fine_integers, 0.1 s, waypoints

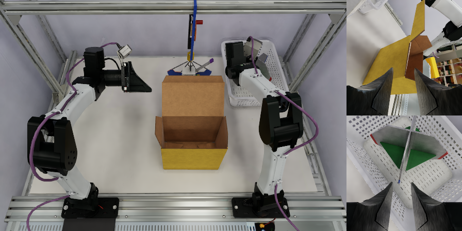R 534 -291 159, 70 -50 -52, -58 -81 0, 30. L 354 95 271, 11 -98 -13, -54 -17 83, 35. Camera -167 1 954, 51 1 -86, 0 -100 -1
53445,-29137,15940,23808,-7590,13438,2963,35427,9478,27133,16841,-4042,5207,3529

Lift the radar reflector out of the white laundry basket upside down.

54147,-29670,14191,23835,-7532,13297,2954,35437,9533,27174,16813,-4085,5228,3612
